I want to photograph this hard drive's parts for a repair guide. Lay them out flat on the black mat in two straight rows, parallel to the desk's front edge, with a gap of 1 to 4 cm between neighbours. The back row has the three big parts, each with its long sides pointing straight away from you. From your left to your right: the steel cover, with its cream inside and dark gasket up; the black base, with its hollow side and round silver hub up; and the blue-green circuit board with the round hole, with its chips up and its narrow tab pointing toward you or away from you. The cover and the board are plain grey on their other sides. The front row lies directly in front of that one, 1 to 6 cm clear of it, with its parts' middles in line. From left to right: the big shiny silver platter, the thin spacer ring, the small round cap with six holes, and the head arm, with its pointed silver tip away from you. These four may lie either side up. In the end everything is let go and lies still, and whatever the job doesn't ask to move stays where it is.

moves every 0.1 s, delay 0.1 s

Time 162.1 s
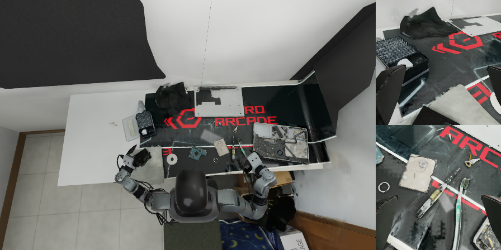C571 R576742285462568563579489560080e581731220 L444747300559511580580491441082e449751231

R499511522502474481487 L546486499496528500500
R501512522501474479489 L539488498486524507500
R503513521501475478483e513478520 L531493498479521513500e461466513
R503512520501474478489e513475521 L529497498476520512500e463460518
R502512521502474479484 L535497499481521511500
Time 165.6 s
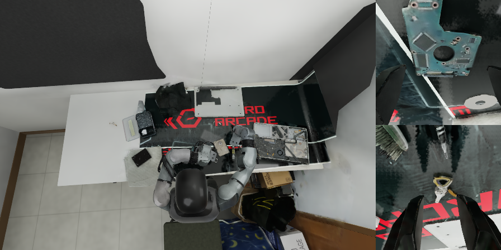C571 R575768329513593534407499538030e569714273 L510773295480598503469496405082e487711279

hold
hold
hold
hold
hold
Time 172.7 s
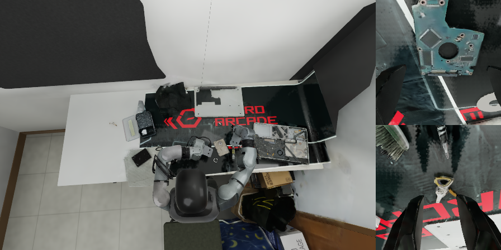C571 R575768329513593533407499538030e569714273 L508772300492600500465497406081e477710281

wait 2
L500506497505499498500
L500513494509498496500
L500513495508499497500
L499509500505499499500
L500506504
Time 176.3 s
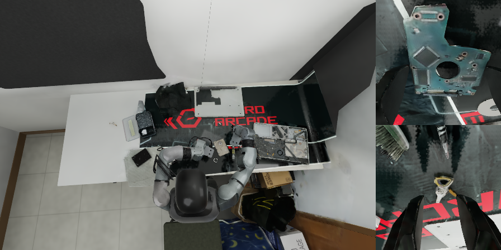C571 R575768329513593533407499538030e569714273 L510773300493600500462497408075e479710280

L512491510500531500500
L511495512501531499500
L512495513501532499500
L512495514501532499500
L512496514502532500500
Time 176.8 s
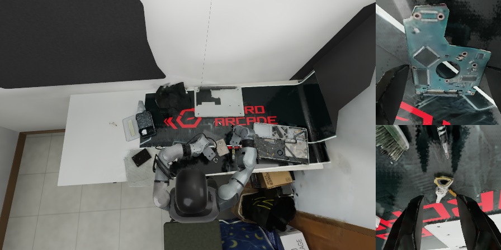C571 R575768329513593533407499538030e569714273 L518770303495600501425497434075e479706280

L513497513502533500500
L512497512502533500500
L511500513502532501500
L510503512502530503500
L505511510502521503500
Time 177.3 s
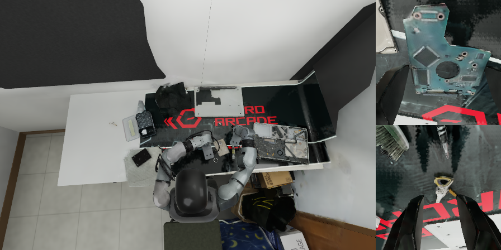C571 R575768329513593533407499538030e569714273 L527771307498600504402498481075e484709279

L500516509502511502500
L496515507502504501500
L497512505
L497509505
L498509504
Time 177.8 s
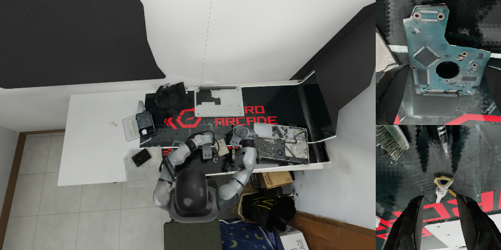C571 R575768329513593533407499538030e569714273 L528777309498600505400498491075e489713278

L498506503
L497503504
L497500503501500501514
L497499503501500501507
L498498502501500501505
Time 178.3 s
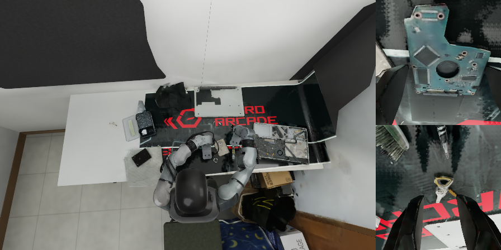C571 R575768329513593533407499538030e569714273 L528779309498600505400498491081e490715277

L498498503
L498498503
L498498503
hold
hold
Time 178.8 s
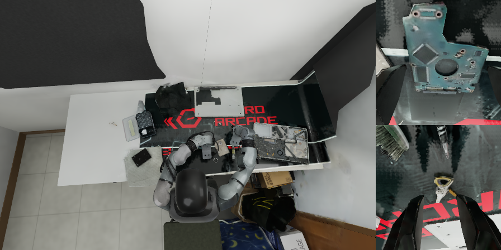C571 R575768329513593533407499538030e569714273 L527779309497600506400498491081e489714277

hold
hold
L500495501
L500491501
L499484499
L499479497
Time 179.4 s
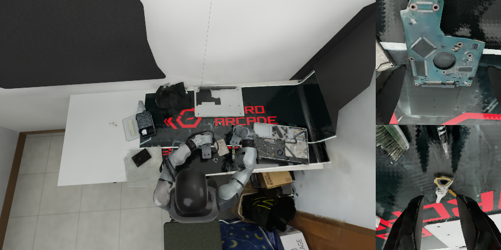C571 R575768329513593533407499538030e569714273 L526776310496600508400496491081e487712278

R499502501 L490482491497500499500
R498503503500499500500 L481488485495501499500
R499506503 L466494478493503499500
R502509501 L459496472491505499500
R503510500 L452499470493504499496
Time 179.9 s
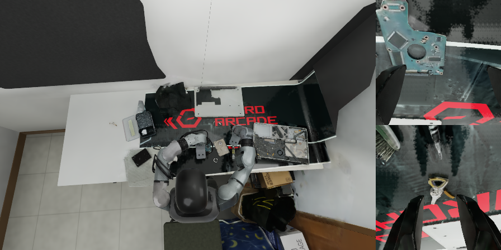C571 R574770330512593534407498537030e568714274 L513770306495600503401496491081e472706280

R502509500 L451502468494504499500
R503509499 L450505468497503498500e443501486
R502508499 L449507469498503498500e445505480
R502508497 L454508472500502498500
R502506496 L458507475502503499500
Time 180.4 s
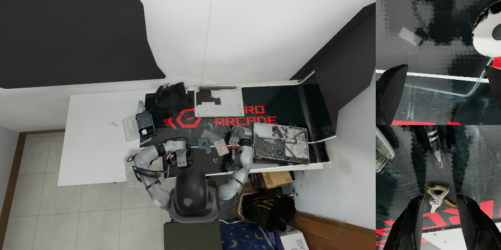C571 R574772331512593534407498537030e566715275 L491772295497600497401497489078e450704275

R501505496499500500494 L467509479501503500500
R501505496499500500494 L473509482499503500500
R501505496498500501488 L488506488498503499500
R500505496499500501488 L495504493
R501505495498500500488 L501502495
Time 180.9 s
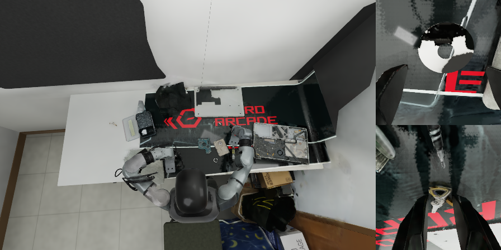C571 R574773331512593535407498537017e567716274 L478774288497600499401497490078e439703266

R499505496498499500492 L501502496
R500505496498500500493 L501502496
R499504496498500501495 L501502497
R498504496498500500504 L501501498
R499504496
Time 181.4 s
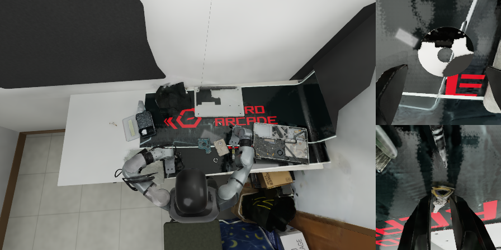C571 R575773331512593535407498537016e567716274 L478775287497600498400497491078e439704266

R499504497
R499504496
R499504497
R499504497
R500504496
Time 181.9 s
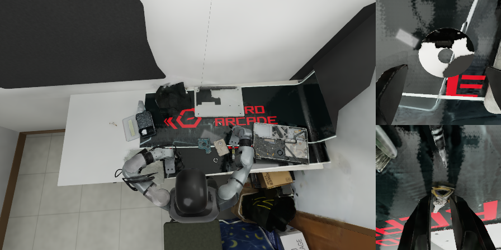C571 R575773331513593535407499538016e567716275 L478775287498600498400497491078e439704266

R499504497
R499501498
R500499499
R499487499
R500475499
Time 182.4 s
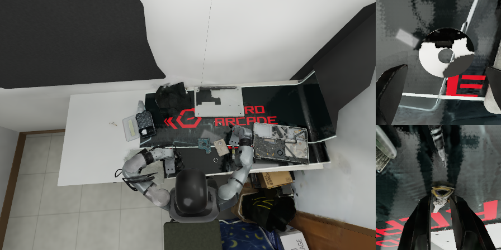C571 R574773330513594533407500537016e568715274 L478775287498600498400497491078e439704266

R493471495501497500500
R483472492503495502500
R469479480501487505500
R458480475500481507500
R458483473502482505500
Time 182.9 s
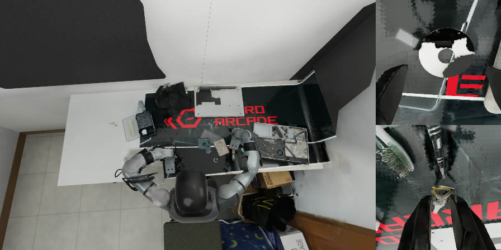C571 R569767320508596528403501526016e575716267 L478775287498600498400497491078e439704266

R460485474504485503500
R459486473506488501500
R458485472507489501500
R455487467507489501500
R454488464507489500500
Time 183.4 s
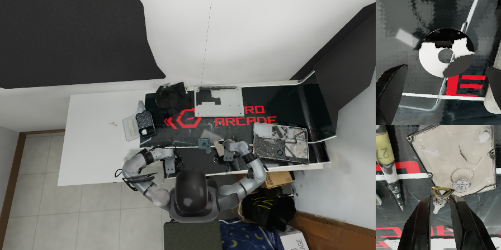C571 R552766304501595530400500505016e581719259 L478775287498600498400497491078e439704266

R452490460503487500500
R452492457499485501500
R455497456500486502500e495508504
R460499458503488502500e494511503
R468503467505491501500
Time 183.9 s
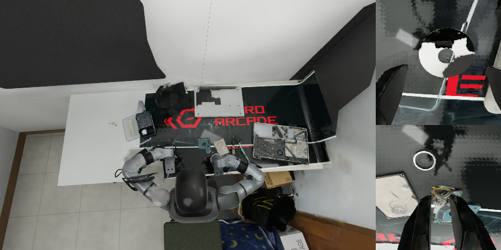C571 R532765284493595530401498483016e580724257 L478775287498600498400497491078e439704266

R474507474505493501500
R487511486503497500500
R496512495
R501507501e502496501
R501503502e502494503
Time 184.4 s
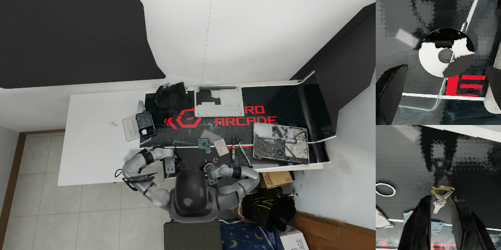C571 R526768276490594533403498476016e577729257 L478775287498600498400497491078e439704266

R501499502
R500499500
R500498501
R501498502
R501498502
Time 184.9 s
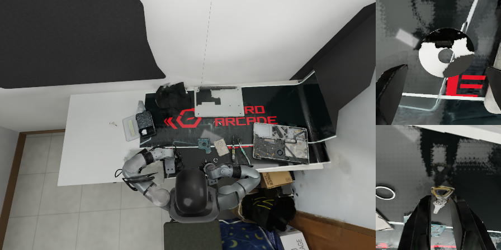C571 R526769277491594533403498477016e578728257 L478775287498600498400497491078e439704266

hold
hold
hold
R501503501
R501506501501502500500
R501509500
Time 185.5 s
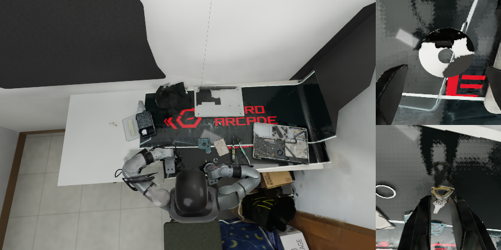C571 R526769277490593534403498478016e578728257 L478775287498600498400497491078e439704266

R501511500
R500508499e500497503
R500506499e501494505
R500503498499500500514
R500503496498500500512
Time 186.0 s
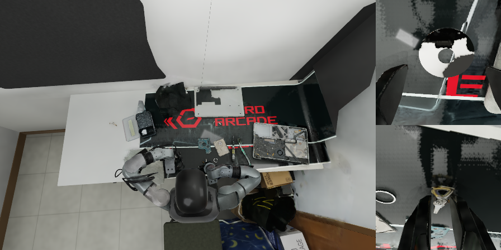C571 R526772278491593535402499479017e578728257 L478775287498600498400497491078e439704266

R500501498499500500508
hold
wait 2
R500492499
R500484500
R503478500495498501500 L500506499
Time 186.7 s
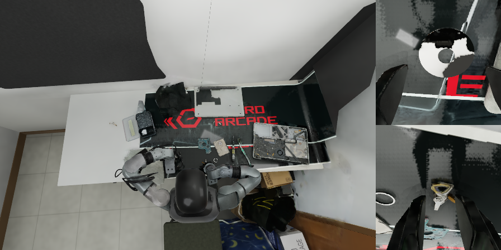C571 R526771277491593535402499479027e578726258 L478775287498600498400497491078e439704266

R506476501491497502500 L500512499
R512483502486494503508 L500513499
R514491502482492505508e510463499 L499510500
R524503507481495498506e503474504 L499508501
R531510510480497491500 L499508501
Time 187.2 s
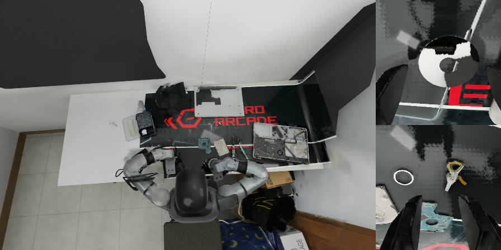C571 R533763281488597519404494472035e581714260 L479779287498600497400498492078e439706267

R527515506482498490500 L499508498
R521514504485499492500 L498508496
R512509501491500496500 L498507497
R505503501496501498500 L498506497
L498506497
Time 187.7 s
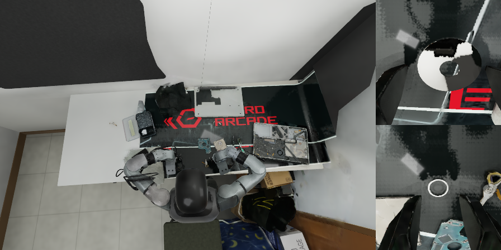C571 R540769283499600502405500470036e579712264 L479780287497600498400497493078e440707267

R499499501 L498506497
R498498501 L498506497
R498498502 L498506497
R498498502 L498506497
R499499502 L498506497
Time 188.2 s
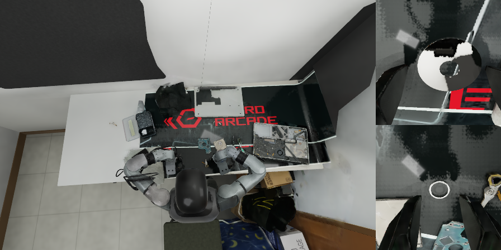C571 R540768283500600501404500471036e579712264 L479780287497600498400497494078e440707267

L498506497
L498506497
L498506497
L498506497
L498506497
L498505497
L498504498
L498504498499499500495
L498504498499499500495
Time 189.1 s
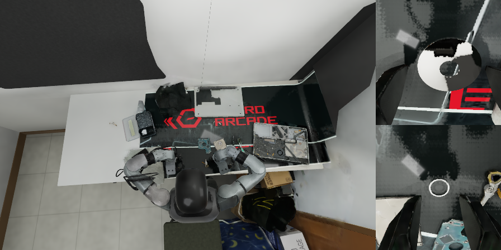C571 R540768283499600501404500471036e579712264 L479780287497600499400497493076e440707267

L499504498499499500492
L499505497499499500492
L499504497499499500492
L499504497499499500492
L499504497499500500492
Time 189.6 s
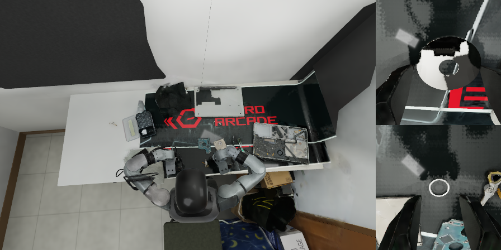C571 R540768283499600501404500471036e579712264 L479780287497600499400497493065e439707267

L499505496499500500492
L499505496498500500495
L499505497498499500495
L499504496498499500506
L499504496
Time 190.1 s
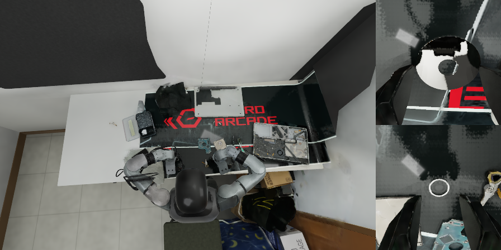C571 R540768283499600501404500471036e579712264 L479780287497600499400497493064e439706267

L499504496
L499505496
L499505496
L499504496
L499504496
L499505496
L499504496
L499504496
L499504496
L499505496
L499505496
L500501498
L500498500
L500488500
L500478499
L508471489500500499500
L516471478
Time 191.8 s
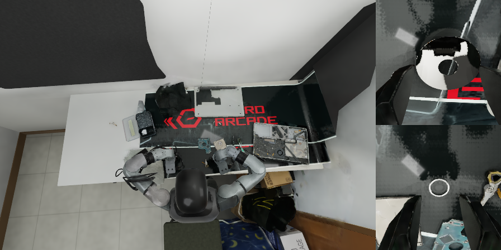C571 R540768283499600501404500471036e579712264 L479774287497600499400497492064e440705267

L521486471
L522501470
L514512481
L506516492
L499515500
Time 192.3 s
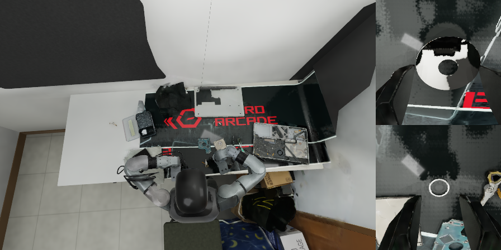C571 R540768283499600501404500471036e579712264 L487773277498600498400498493064e441705268

L499514500e501513502
L498512501e500512501
L499510502
L500505503
L500503501
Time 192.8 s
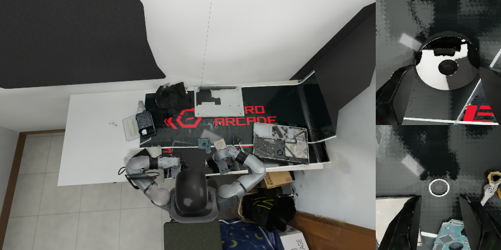C571 R540768283499600501404500471036e579712264 L487778277498600498400498492064e441709268

L500502500500500501514
L499501500500500501509
L499501499499500501505
L498501499
hold
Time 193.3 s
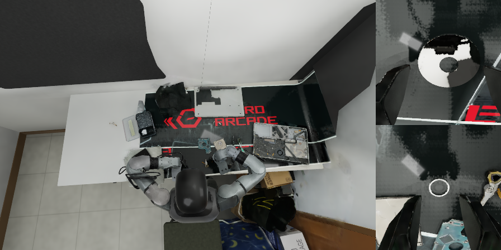C571 R540768283499600501404500471036e579712264 L487779278498600498400498492073e441709269

hold
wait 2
L499489500
L499477501500499500500
L491474502500487501500
L482479503500477502500
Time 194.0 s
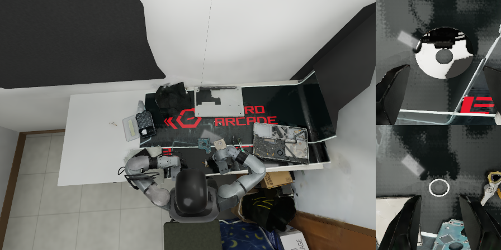C571 R540768283499600501404500471036e579712264 L485773278497600499401497489073e439706266

L475487506498469502500
L475491507496467501500
L475493507497467501506
L474494508499466503506
L474495508501466504505
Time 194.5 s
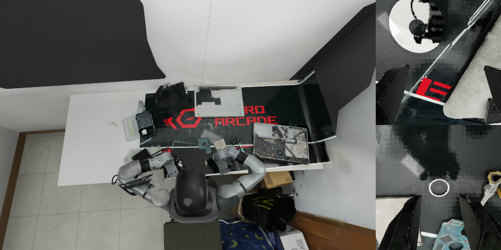C571 R540768283499600501404500471036e579712264 L471770281495600493418492444078e434703259

L474496509501466505500
L474496509502466506500
L473497509503466506500
R501506500 L472497510504465506500
R502513500 L471497510504465506500
